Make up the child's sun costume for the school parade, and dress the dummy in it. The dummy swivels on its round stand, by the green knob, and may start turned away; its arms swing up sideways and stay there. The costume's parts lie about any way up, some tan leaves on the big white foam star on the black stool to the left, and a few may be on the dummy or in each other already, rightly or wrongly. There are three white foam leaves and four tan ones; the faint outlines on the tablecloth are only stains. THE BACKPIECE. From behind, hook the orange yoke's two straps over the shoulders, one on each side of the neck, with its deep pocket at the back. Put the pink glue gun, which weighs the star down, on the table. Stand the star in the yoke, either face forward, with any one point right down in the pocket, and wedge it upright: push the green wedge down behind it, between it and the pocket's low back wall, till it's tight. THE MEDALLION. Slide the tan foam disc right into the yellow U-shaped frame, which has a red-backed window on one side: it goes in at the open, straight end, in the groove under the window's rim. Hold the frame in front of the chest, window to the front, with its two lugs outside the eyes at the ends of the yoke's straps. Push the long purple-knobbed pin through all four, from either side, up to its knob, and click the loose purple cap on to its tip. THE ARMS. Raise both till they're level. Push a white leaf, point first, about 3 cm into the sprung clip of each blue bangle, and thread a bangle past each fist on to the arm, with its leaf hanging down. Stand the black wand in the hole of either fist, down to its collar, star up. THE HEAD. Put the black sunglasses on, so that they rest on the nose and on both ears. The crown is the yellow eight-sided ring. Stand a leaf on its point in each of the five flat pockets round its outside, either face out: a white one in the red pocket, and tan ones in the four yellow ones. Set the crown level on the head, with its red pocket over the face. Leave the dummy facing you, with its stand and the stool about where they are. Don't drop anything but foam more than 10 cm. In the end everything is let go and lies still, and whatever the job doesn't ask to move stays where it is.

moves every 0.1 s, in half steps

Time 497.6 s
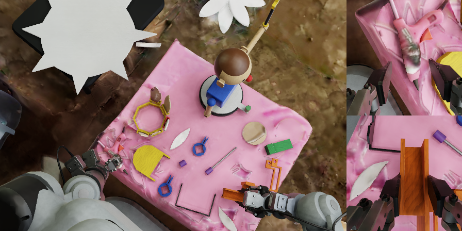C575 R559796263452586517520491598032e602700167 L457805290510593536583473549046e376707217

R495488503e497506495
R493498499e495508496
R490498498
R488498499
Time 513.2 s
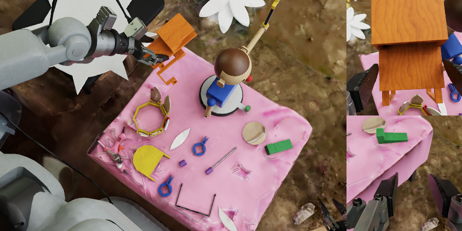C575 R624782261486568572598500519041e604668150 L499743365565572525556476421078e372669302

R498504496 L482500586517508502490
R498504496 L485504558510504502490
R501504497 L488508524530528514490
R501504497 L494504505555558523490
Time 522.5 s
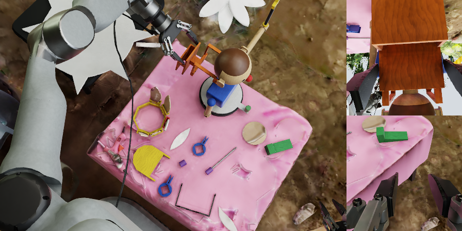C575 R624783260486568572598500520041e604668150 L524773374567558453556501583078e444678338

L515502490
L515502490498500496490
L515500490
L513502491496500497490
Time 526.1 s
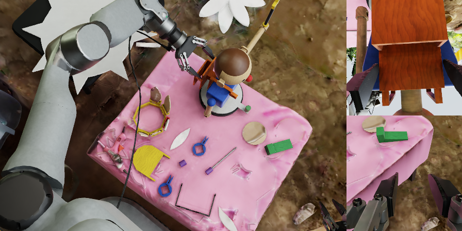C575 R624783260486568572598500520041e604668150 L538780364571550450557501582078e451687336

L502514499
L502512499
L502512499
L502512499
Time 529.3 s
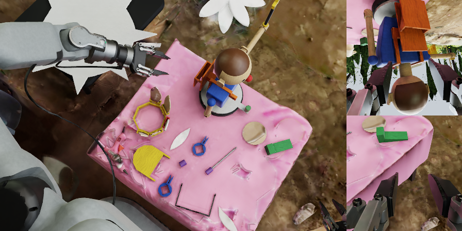C575 R624783260486568572598500520041e604668150 L505764361586551498507490599045e392658322

L446468470503460492500
L455466469502462490500
L455474474501462488500
L456478480500462487500
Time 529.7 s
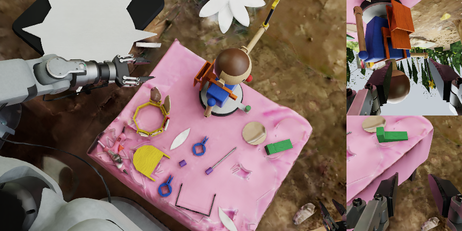C575 R624783260486568572598500520041e604668150 L491759356585546527475489596045e368668296

L458488484497464486500
L456496485497464486500
L456504485495464487500
L456510485493464486500
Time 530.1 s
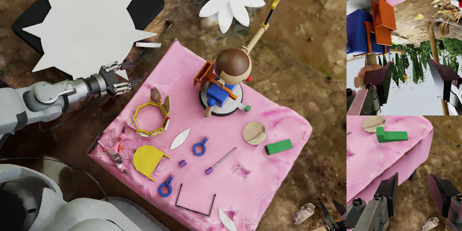C575 R624783260486568572598500520041e604668150 L482758355579538549450494586045e361673281

L459514490492464484500
L460518492492464484500
L463520494491466482500
L463522494490468480500
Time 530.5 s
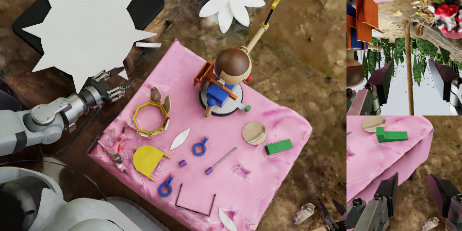C575 R624783260486568572598500520041e604668150 L475761355570533564432505573045e360677274

L462526500489468479500
L461530502488468477500
L463534506486470478500e505566427
L463536508485472476500e509570418
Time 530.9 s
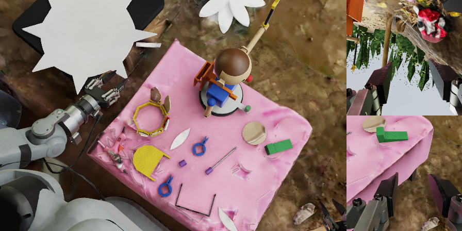C575 R624783260486568572598500520041e604668150 L468766355559529575420522555045e360687263

L465536511486472473500
L466538513486474473500
L471544513483476473500
L472548515483478473500e531566434
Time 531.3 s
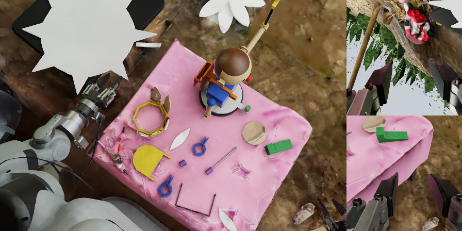C575 R624783260486568572598500520041e604668150 L461774357550526583418546534045e364700251

L473552518483480473500e537568433
L467554524483478471500
L471556531483482471500
L475564529483484471500
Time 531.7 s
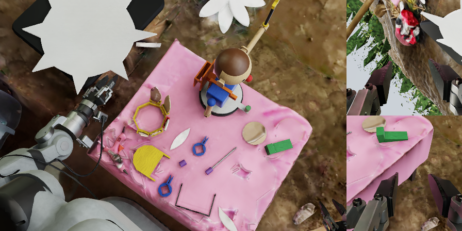C575 R624783260486568572598500520041e604668150 L457784361545527585426565518045e370710243

L477568530483488471500
L481574528480490470500
L483550520488494481500
L488548520489496483500
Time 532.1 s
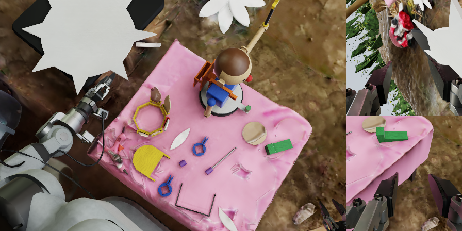C575 R624783260486568572598500520041e604668150 L453796366545528585441580505045e376719244

L490560523485496476500
L489554522488496481500
L487558523488496481500
L491564525486496473500
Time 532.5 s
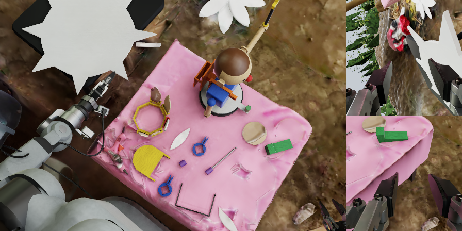C575 R624783260486568572598500520041e604668150 L453807371548528583455589496045e382726247

L490558523487496480500
L490560523488498481500
L492558524488498477500
L487560523487496480500
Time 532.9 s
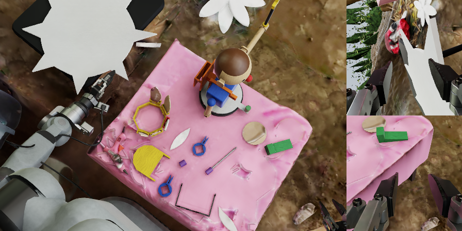C575 R624783260486568572598500520041e604668150 L451817376552527581470595487045e389732253

L490538512493498490500
L494530510494498492500
L497528508493500490500
L496530509493498490500
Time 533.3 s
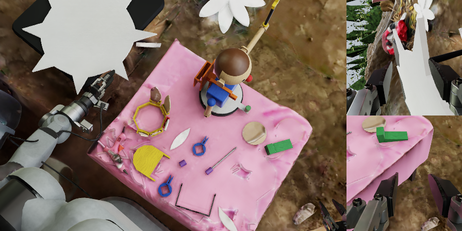C575 R624783260486568572598500520041e604668150 L450823378553527580477596483045e393735258

L496526509494498492500
L498522505496500493500
L497516504497500495500
L496518502495500496500
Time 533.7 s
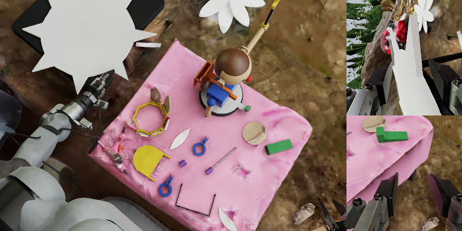C575 R624783260486568572598500520041e604668150 L450826379554527580482596480045e396737261

L499516503497500495500
L498516505497498495500
L499516503
L500508500
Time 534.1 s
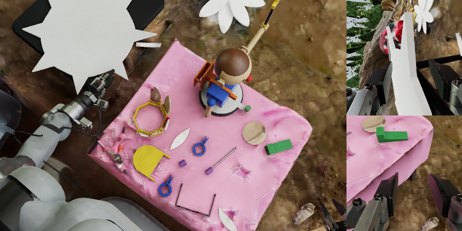C575 R624783260486568572598500520040e604668150 L450828381554526580484596479045e399738263

L501504497
L501502497
L501502497
L501502497
L501502497
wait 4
L508506511
L519510524
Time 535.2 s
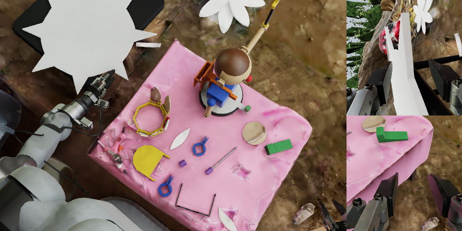C575 R624783260486568572598500520040e604668150 L451830381554527580484596478045e400739264

L525508530
L522506529
L516508526
L515506524
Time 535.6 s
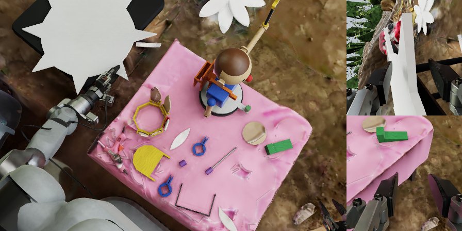C575 R624783260486568572598500520040e604668150 L454831387554527580484596478045e405741269

L509504513499500498460
L505500506499500498460
L501500502500500500466
L498504501498500501483
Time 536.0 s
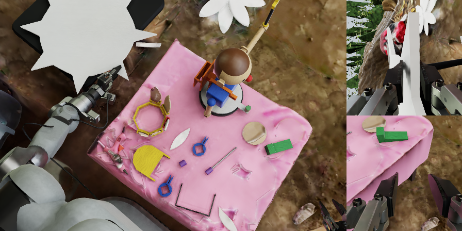C575 R624783260486568572598500520040e604668150 L456831388555526580486597479018e406741271

L497504499498500501483
L497504499499500503483
L498484501511500494490
L498466501520500487490
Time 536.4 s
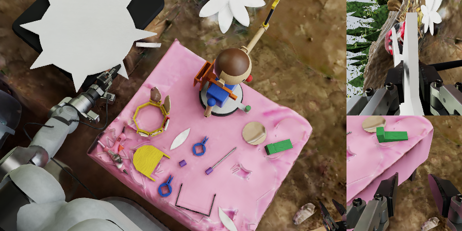C575 R624783260486568572598500520040e604668150 L456828388556522580487598482016e407741271

L497462499523500484485
L496462497521500484488
L496460497511498492491
L498450501507498496491
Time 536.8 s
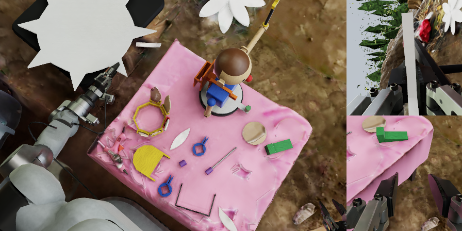C575 R624783260486568572598500520040e604668150 L456819387557504582498600496010e410742273

L499432503507500496491
L497430506505500497491
L498428505505500497491
L499428503507500496491
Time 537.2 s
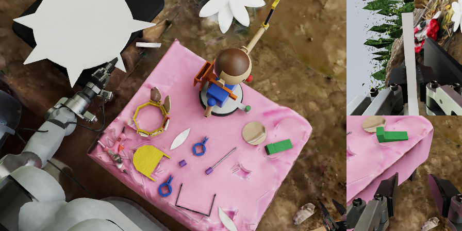C575 R624783260486568572598500520040e604668150 L456807387556501583500600499010e402740265

L497454504
L497480504e486490503
L497494504e490494507
L501496502
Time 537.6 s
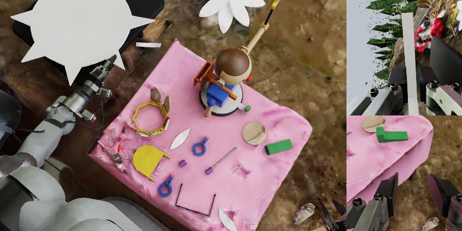C575 R624783260486568572598500520040e604668150 L456804388556499583501600500010e399738264

L501496502
L499496503
L499496503
L499496503
L497496504
L497496504
L499496503
L499496503
L499496503
L499496503
L499496503
hold
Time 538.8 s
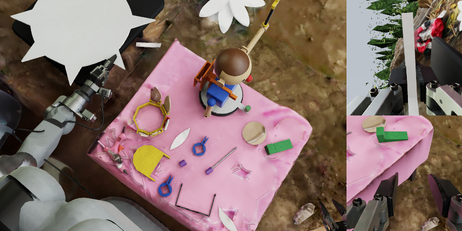C575 R624783260486568572598500520040e604668150 L456803388556499583501600501010e398738264

hold
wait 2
L519474485504506516491
L540448468509510529491
L553422459512514532491
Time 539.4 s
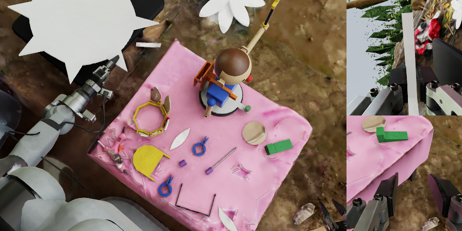C575 R624783260486568572598500520040e604668150 L460798384559505580486599504010e391733260

L556422455512514532491
L556424455512514532491
L556426455510514533491
L557430457510512533491
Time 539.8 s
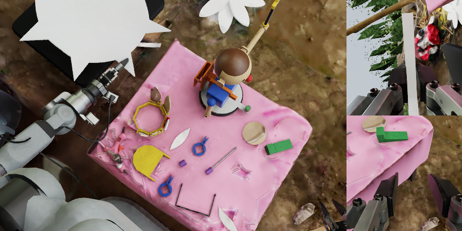C575 R624783260486568572598500520040e604668150 L469785376563515576462592513010e379723256

L557430457512512532491
L557436454512514532491
L554440456510514533491
L555442458510514533491
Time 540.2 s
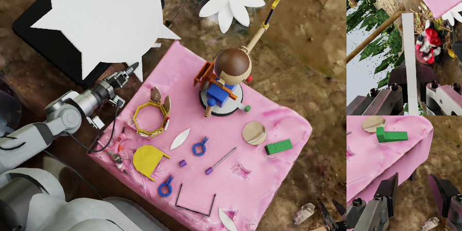C575 R624783260486568572598500520040e604668150 L479775368564526572442578523010e371713259

L557442457512514532491
L557446457512514532491
L556450455510512533491e485458553
L557454454510514533491e492464558
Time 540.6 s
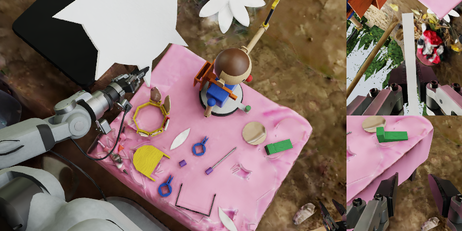C575 R624783260486568572598500520040e604668150 L488766361562537570426559534010e368705267

L561454452510514533491
L557456454510514533491
L560454455509514531491
L558460456510514533491
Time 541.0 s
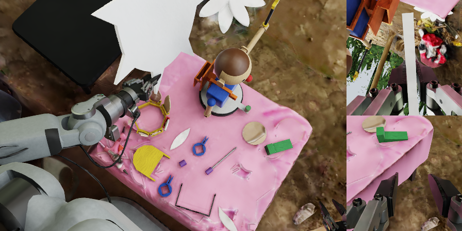C575 R624783260486568572598500520040e604668150 L498759352556548567417536543010e370704278

L561462457511514530491
L542472473508510516491
L538478478506508512491
L531486477507506521491
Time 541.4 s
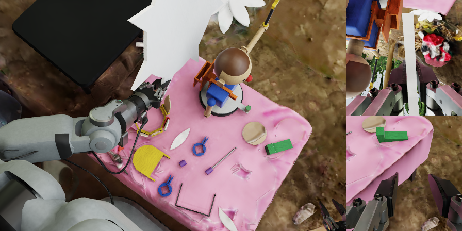C575 R624783260486568572598500520040e604668150 L505756347552554567416519550010e376710284

L538478473506508520491
L527482483504506507491
L523488488503504505491
L519494488503504510491
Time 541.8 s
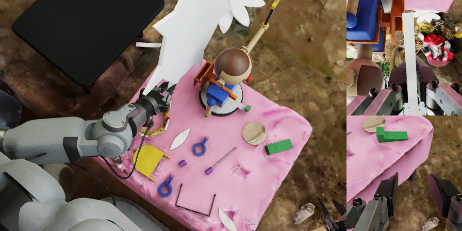C575 R624783260486568572598500520040e604668150 L509753343549557566416509554010e383717287

L522488486503504510491
L518490491504502507491
L518492491503502505491
L513494491503502505491
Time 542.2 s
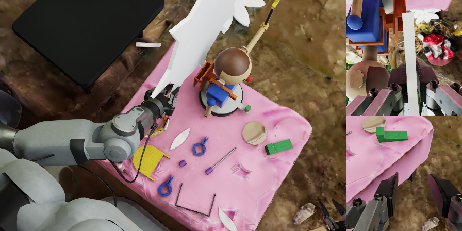C575 R624783260486568572598500520040e604668150 L511752342547558567417504555010e388721288

L513492491503504505491e519506519
L513494491501504506491e519502524
L509494495
L506494499
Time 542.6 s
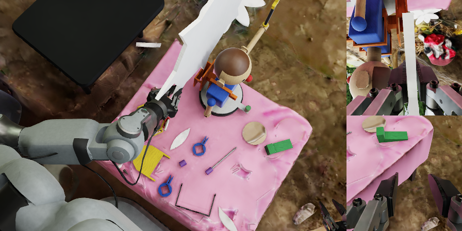C575 R624783260486568572598500520040e604668150 L513751340546559566418500557010e391722291

L504498500
hold
hold
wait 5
L504512498
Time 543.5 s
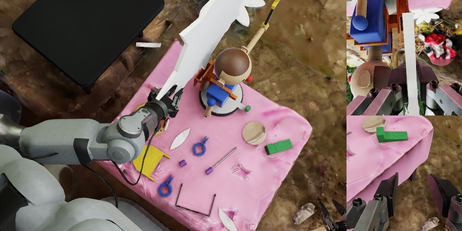C575 R624783260486568572598500520040e604668150 L514751340546559566418500557010e392723291

L508522494503498501491
L507536492
L505546493
L501550497
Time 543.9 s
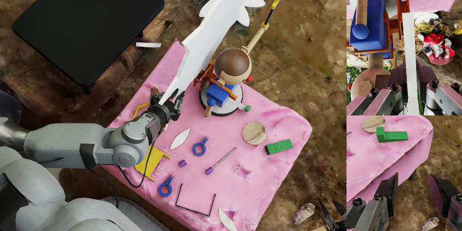C575 R624783260486568572598500520040e604668150 L515756340545558568417499556010e393724290

L500550496e495496498
L500546496
L501540497500502504491
L499532498
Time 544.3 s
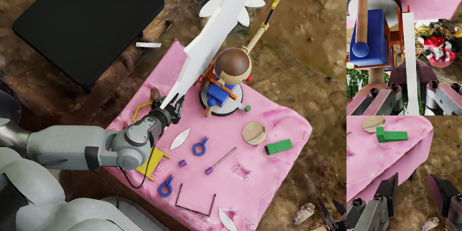C575 R624783260486568572598500520040e604668150 L515766339545559568417498556010e393725289

L501518497
L502514499
L504514498501500502491
L503516496e508512489
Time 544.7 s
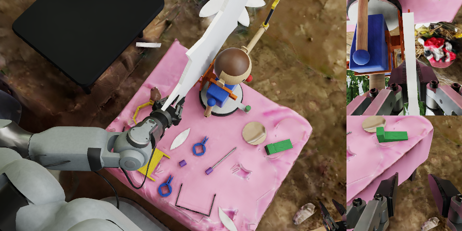C575 R624783260486568572598500520040e604668150 L516769339544559568417497556010e393725289

L503514496
L501514497501500502491
L500514500
L501512497
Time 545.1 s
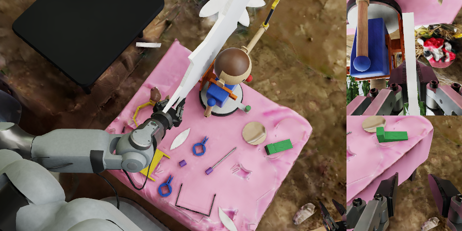C575 R624783260486568572598500520040e604668150 L516771339543559568417496556010e394727287

L502506499
hold
hold
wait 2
L499506498
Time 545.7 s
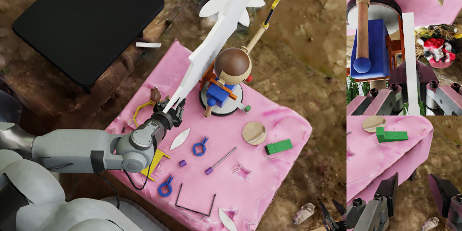C575 R624783260486568572598500520040e604668150 L516772339544559568417496556010e394727287

L499510498
L499512498
L500512500
L500512500
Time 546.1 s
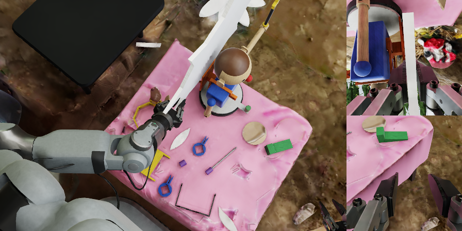C575 R624783260486568572598500520040e604668150 L516773339544559568418496556010e394727287

L497510499
L499510498
L499512498
L499510498
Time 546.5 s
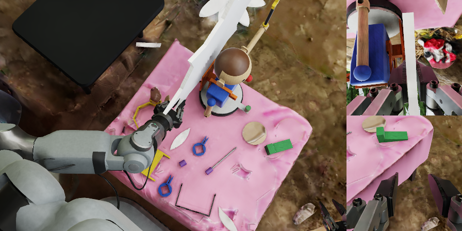C575 R624783260486568572598500520040e604668150 L516775339544559568417496556010e394727287

L499512498
L500512500
L499512498
L500500500
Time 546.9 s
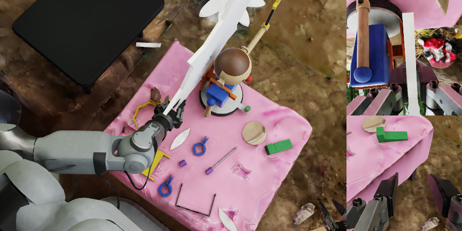C575 R624783260486568572598500520040e604668150 L516776339544558569417496556010e394727287

L500500500500500500491
hold
hold
hold
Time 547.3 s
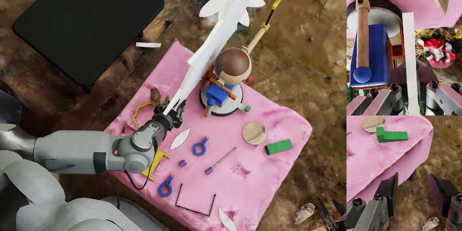C575 R624783260486568572598500520040e604668150 L516776339544558569417496556010e394727287

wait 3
L500500500500500500534
L500500500500500500534
L500500500500500500528
L500500500500500500511
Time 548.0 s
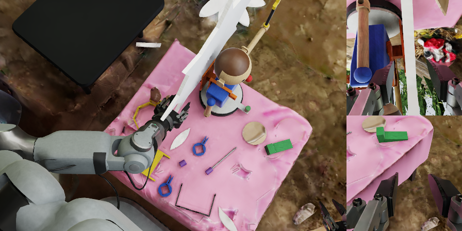C575 R624783260486568572598500520040e604668150 L516776339544558569417496556040e394727287

hold
hold
hold
hold
